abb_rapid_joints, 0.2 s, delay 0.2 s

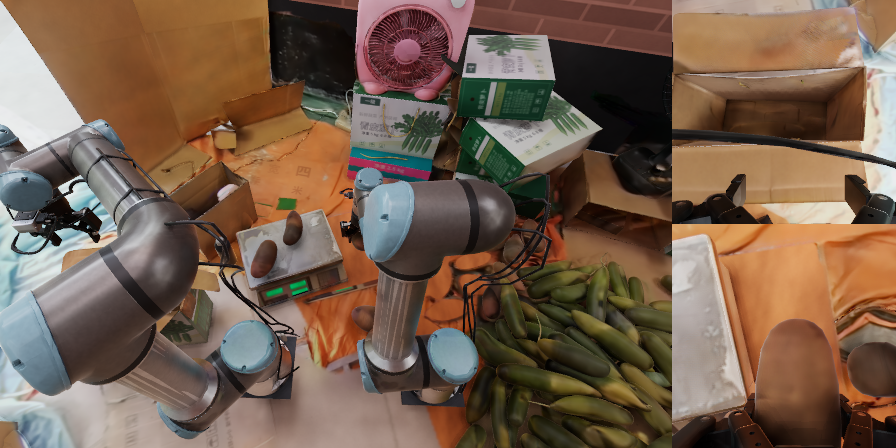R joints 97 -73 128 -145 -90 -182, 426 -37 169, -1 0 -100, 16 -99 0, 67. L joints 136 -84 96 -95 -85 37, 229 690 423, -14 -2 -99, -17 99 0, 88. Camera -195 43 1211, 54 0 -84, 4 -100 2
T_ROB_R: MoveAbsJ [96.9,-72.5,128.4,-145.5,-89.8,-182.3], vmax, fine, tool0;
T_ROB_R: g_MoveTo 66.7;
T_ROB_L: MoveAbsJ [136.4,-84.3,96.1,-95.4,-85.2,36.6], vmax, fine, tool0;
T_ROB_L: g_MoveTo 87.6;

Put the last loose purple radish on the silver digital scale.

T_ROB_R: MoveAbsJ [112.0,-63.2,119.8,-146.7,-89.9,-155.7], vmax, fine, tool0;
T_ROB_R: g_MoveTo 26.8;
